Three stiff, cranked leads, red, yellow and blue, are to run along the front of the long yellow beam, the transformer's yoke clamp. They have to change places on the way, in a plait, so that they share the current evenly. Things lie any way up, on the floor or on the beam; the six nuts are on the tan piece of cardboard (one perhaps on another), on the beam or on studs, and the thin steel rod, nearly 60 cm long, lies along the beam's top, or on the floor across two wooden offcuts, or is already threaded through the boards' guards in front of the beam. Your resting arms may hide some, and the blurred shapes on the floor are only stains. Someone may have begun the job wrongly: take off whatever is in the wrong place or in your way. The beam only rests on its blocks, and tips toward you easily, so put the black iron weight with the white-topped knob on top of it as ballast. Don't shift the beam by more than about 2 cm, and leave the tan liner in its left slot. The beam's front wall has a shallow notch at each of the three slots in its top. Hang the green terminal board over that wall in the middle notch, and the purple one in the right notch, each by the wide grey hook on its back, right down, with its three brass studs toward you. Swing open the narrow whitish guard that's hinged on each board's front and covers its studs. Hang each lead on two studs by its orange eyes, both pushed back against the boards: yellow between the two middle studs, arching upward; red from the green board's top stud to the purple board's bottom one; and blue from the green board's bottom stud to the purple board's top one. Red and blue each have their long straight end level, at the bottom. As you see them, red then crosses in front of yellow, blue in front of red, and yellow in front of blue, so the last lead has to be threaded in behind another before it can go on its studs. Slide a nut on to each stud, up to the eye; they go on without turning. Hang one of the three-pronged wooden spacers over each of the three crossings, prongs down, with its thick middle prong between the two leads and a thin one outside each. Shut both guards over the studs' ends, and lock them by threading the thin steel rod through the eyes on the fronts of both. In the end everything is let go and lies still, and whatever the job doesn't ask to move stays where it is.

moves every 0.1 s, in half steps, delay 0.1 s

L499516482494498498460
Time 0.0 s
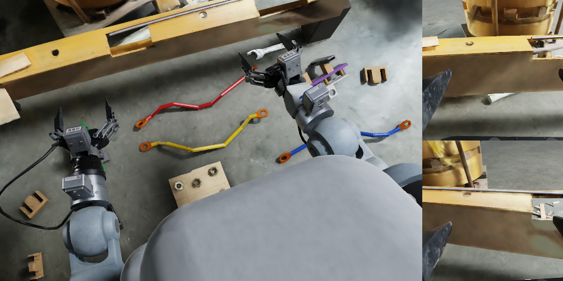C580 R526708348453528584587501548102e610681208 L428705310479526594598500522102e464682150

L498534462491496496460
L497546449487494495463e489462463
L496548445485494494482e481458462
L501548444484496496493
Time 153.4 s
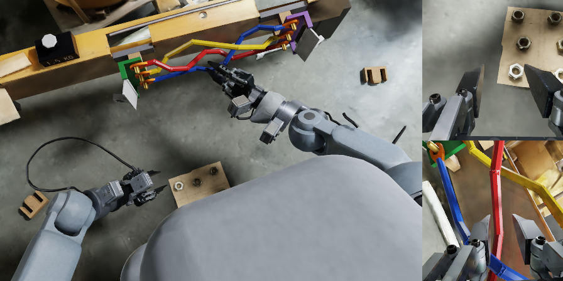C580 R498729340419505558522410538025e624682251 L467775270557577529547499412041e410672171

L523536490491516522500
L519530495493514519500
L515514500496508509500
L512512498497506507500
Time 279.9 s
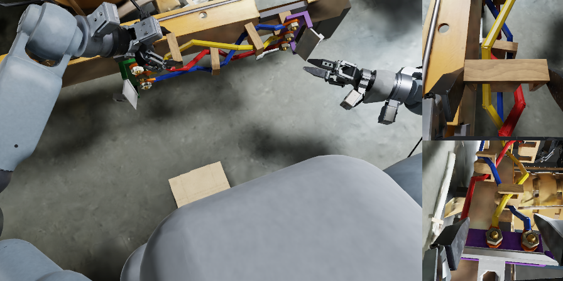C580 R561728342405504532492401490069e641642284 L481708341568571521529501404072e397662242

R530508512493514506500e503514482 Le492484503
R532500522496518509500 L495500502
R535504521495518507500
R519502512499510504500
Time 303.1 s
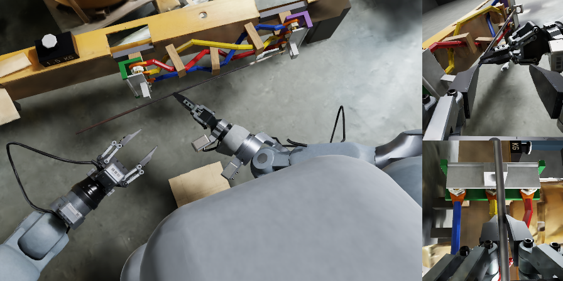C580 R477730321420494560500400490010e614686274 L465715290566522572566529431051e388637176

R499498493e502508475
R500496496
R498496495
R496494494
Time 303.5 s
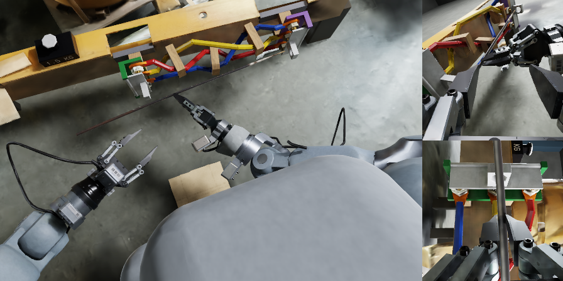C580 R477730321420494560500401490010e614687271 L465715290566522572566529431051e388637176

R496494494
R498496495
R498496495
R499496497
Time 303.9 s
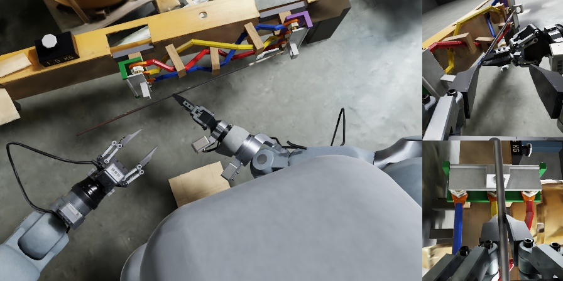C580 R476730321420493560500401489010e614687271 L465715290566522572566529431051e388637176

hold
hold
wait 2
R504504500501502503491
R511506500500504504491
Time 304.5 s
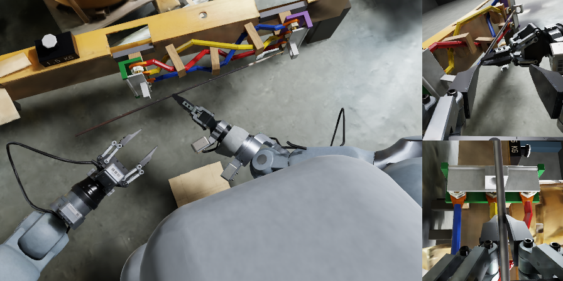C580 R476729320420492560501401489010e614687270 L465715290566522572566529431051e388637176

R517508505
R523504512e515496474
R524502514e518494473
R526502515
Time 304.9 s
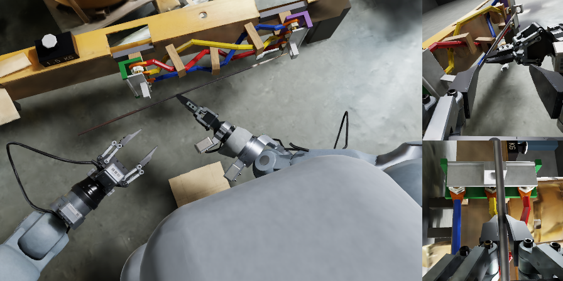C580 R479730321421491560503401489010e615687268 L465715290566522572566529431051e388637176

R525502512
R525498512
R531500515e519488484
R540498518e523486481
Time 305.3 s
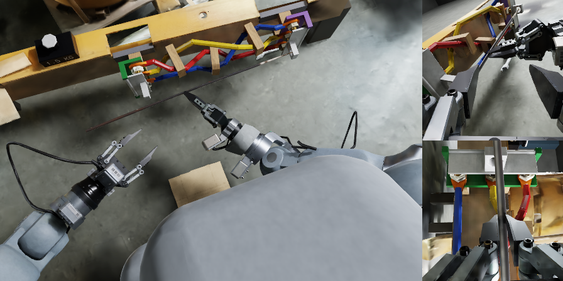C580 R484730323421491561503401489010e618685266 L465715290566522572566529431051e388637176

R555500524
R563500530497500501491
R567500531
R567500531
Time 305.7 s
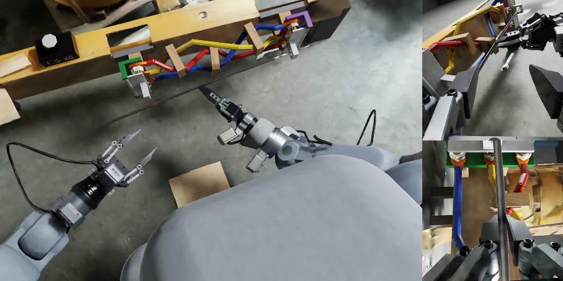C580 R495730327421491560504401490010e624680265 L465715290566522572566529431051e388637176

R566500529500502500491
R568502530
R568504530499502502491
R569506532e521476496
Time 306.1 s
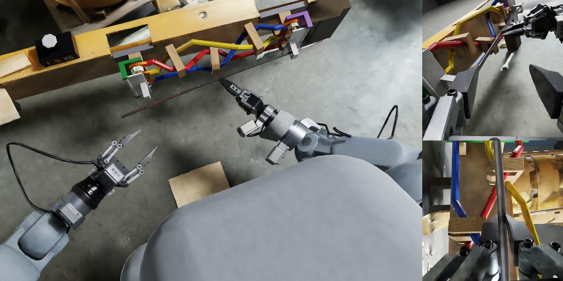C580 R507729332421490561505401490010e629674266 L465715290566522572566529431051e388637176

R569506532
R565506531
R545504522
R535504516
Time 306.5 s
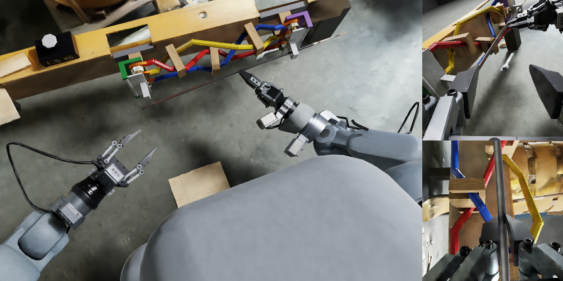C580 R519729337421490561505401490010e633669266 L465715290566522572566529431051e388637176

R535502516
R534502518499502502491
R528502516
R523504513
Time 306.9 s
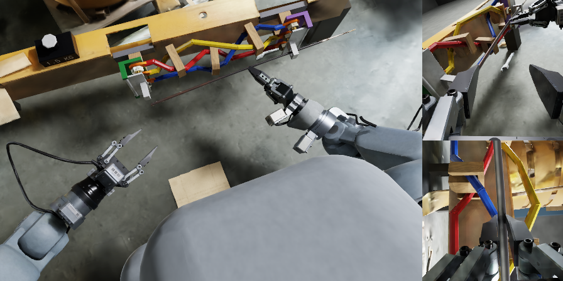C580 R525729339421489561506401490010e635667266 L465715290566522572566529431051e388637176

R517504511
R514502514500506500491
R513500516500510500491
R512500518500512500491
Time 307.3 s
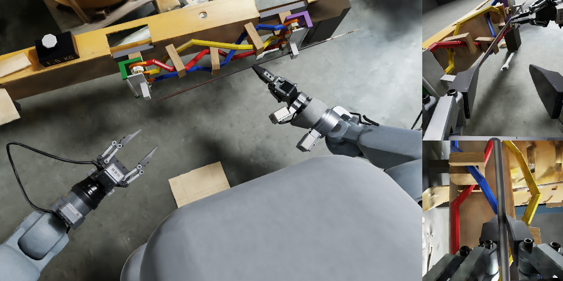C580 R527730341423489563506401490010e635667266 L465715290566522572566529431051e388637176

R509500516500512500491
R506500513498508499491
R502500505
R503500503
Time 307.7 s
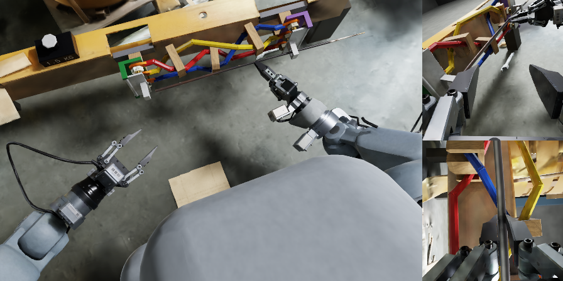C580 R528730343427489567505401490010e635668265 L465715290566522572566529431051e388637176

R505502504
R504502506
R504502506
R503502503
hold
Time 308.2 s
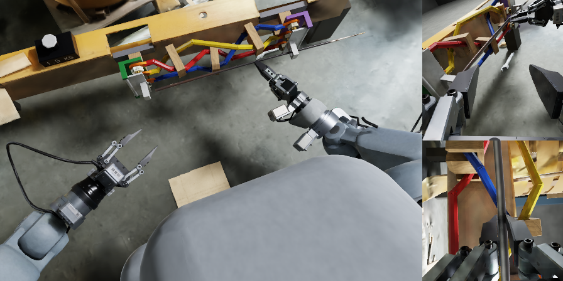C580 R529730343427490567505401490010e635668265 L465715290566522572566529431051e388637176

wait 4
R496498499
R494496498501502498491
R485496494
R478496491
R474498490
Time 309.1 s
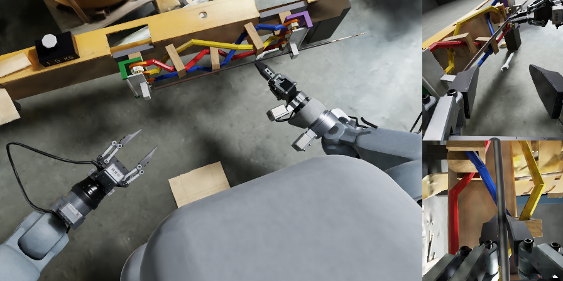C580 R528730343428491568504401490010e635668265 L465715290566522572566529431051e388637176

R472496489
R472498489
R470496488
R470498488
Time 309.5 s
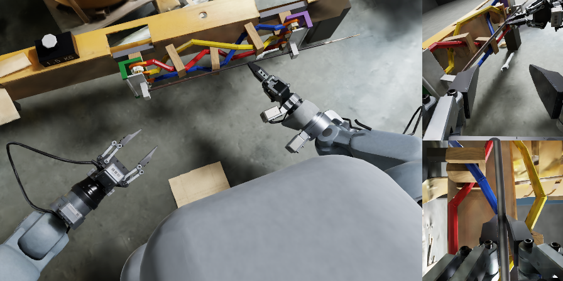C580 R524730342428490569504401490010e633670264 L465715290566522572566529431051e388637176

R468498487
R457498483
R445498480
R442498479500498500491
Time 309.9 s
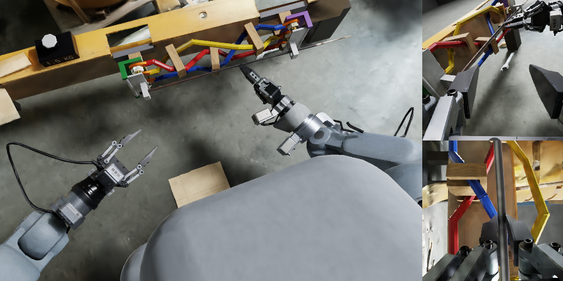C580 R517730340428491569503401490010e631673264 L465715290566522572566529431051e388637176

R449498482
R457498483
R473498487
R477498488
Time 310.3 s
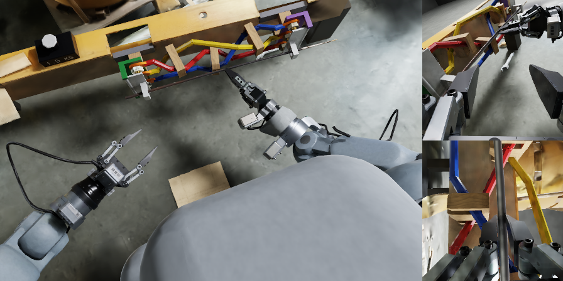C580 R509730338428491568503401490010e628677263 L465715290566522572566529431051e388637176

R476498490
R472498489
R477498488500500500491
R478498489
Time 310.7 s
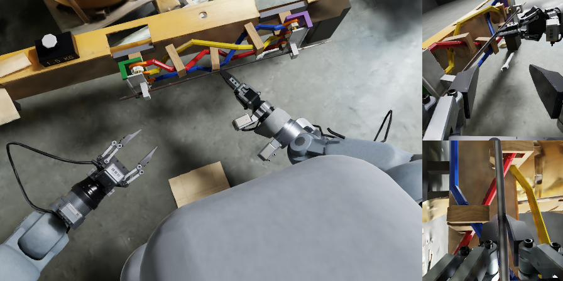C580 R506730337428491569503401490010e626678263 L465715290566522572566529431051e388637176

R480500490
R480500490e491512485
R484500491e493510484
R493500495
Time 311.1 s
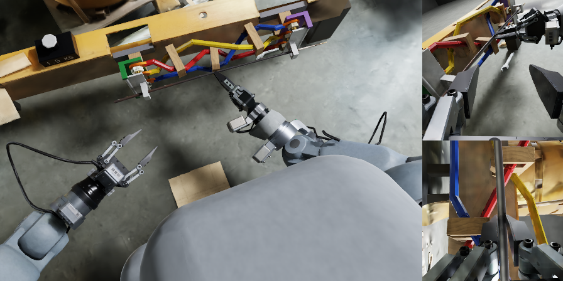C580 R502730336428491568503401490010e625680262 L465715290566522572566529431051e388637176

R496498499
R497498497
R495500496
R497500497
hold
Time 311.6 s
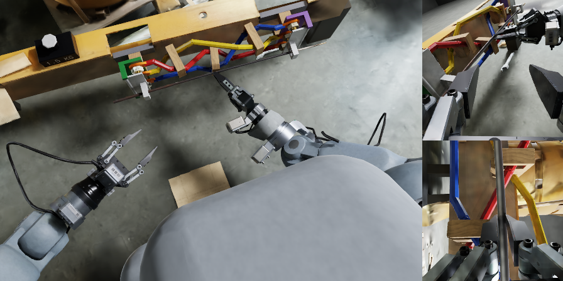C580 R502730336428491569503401490010e624681261 L465715290566522572566529431051e388637176

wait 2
R498500499501498498540
R498500499501498498540
R500500500500500500540
R501504498500500500526
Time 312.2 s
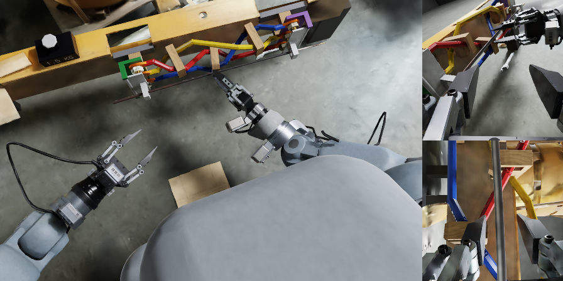C580 R501729336427490568503401489041e624681261 L465715290566522572566529431051e388637176

R501504498500500500513
R501504498501500498506
hold
hold
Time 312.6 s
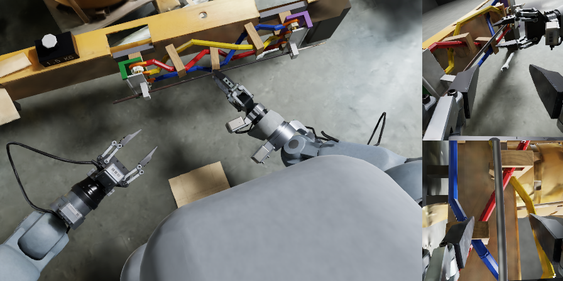C580 R502730335427490568503401489060e624681261 L465715290566522572566529431051e388637176

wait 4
R519502484
R537506467
R551506458
R556504458
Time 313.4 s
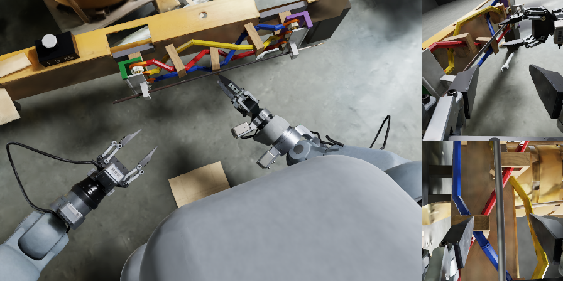C580 R506730331427490568502401488060e627678260 L465715290566522572566529431051e388637176

R564494470
R569488483
R571482490e538454485
R571482490e536454486
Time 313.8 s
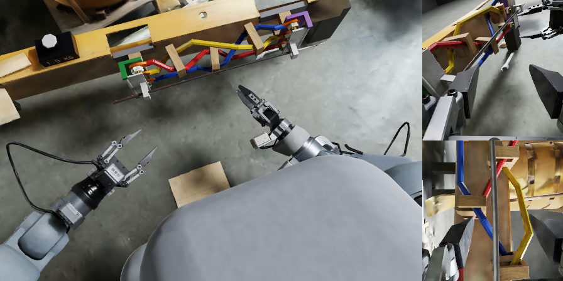C580 R519729325427491568502401489060e634670257 L465715290566522572566529431051e388637176

R571482490
R570482492
R564484491
R554486494
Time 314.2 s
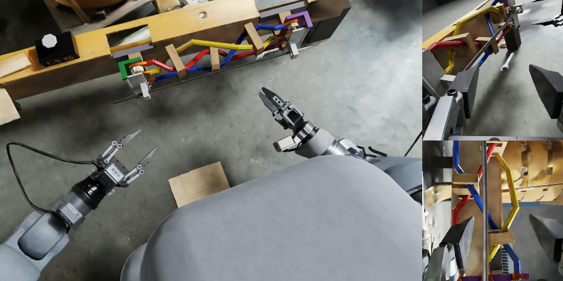C580 R533726323427491568502401489060e640661256 L465715290566522572566529431051e388637176

R543488494
R525492497
R520494499
R523492501
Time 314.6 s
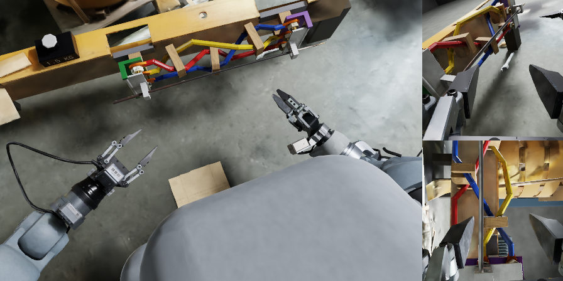C580 R540725321427491568502401489060e643655257 L465715290566522572566529431051e388637176

R523492501
R520494499
R517496500
R516496502
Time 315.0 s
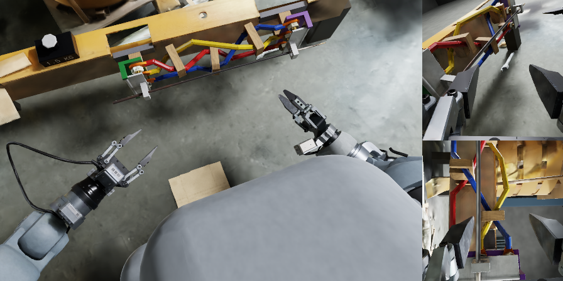C580 R544724321427491568502401489060e644653258 L465715290566522572566529431051e388637176

R516496502
R517494500
R512496503
R505498504
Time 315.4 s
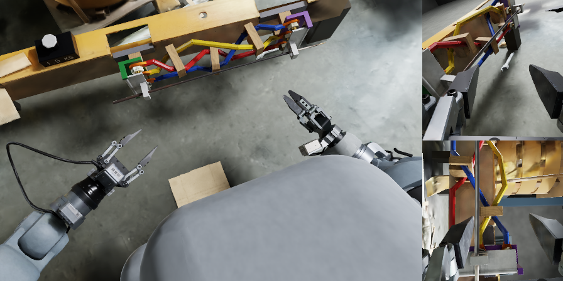C580 R547723320427491568502401489060e645651258 L465715290566522572566529431051e388637176

R503498503
R503498503
R503498503
R502498505
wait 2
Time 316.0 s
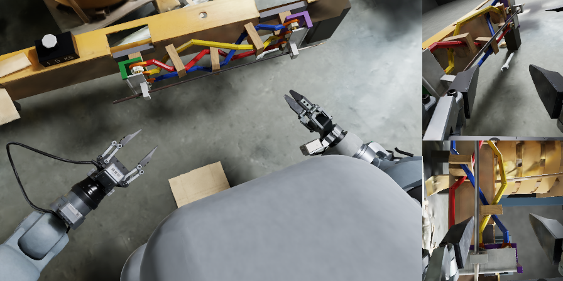C580 R547723321427491568502401489060e645651258 L465715290566522572566529431051e388637176

hold
hold
hold
hold
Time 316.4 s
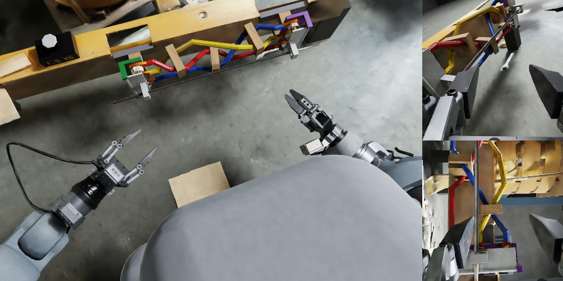C580 R547723321427491568502401489060e645651258 L465715290566522572566529431051e388637176

hold
hold
hold
hold
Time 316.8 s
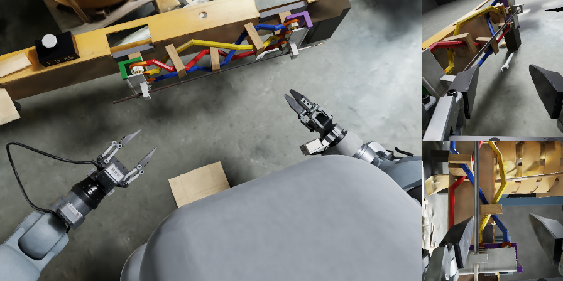C580 R547723321427491568502401489060e645651258 L465715290566522572566529431051e388637176

hold
hold
hold
hold
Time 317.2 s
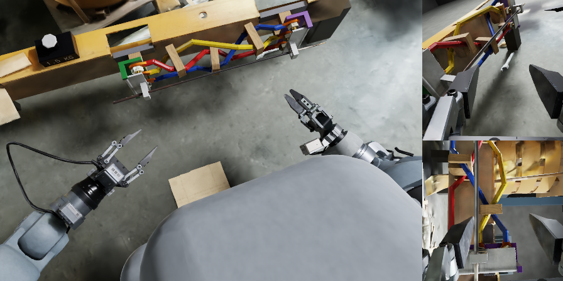C580 R547723321427491568502401489060e645651258 L465715290566522572566529431051e388637176

done
